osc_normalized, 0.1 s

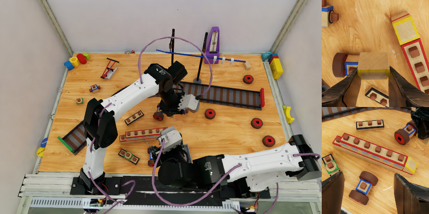R 99 33 242, 83 49 -26, 51 -86 0, 56. L 284 -8 142, -8 -38 -92, -95 30 -4, 31. Camera -178 10 953, 51 3 -86, 2 -100 -2

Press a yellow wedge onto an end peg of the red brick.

[0.000, 0.000, 0.000, 0.000, 0.000, 0.000, -0.28, -0.010, 0.089, 0.030, -0.009, -0.007, 0.038, 0.57]
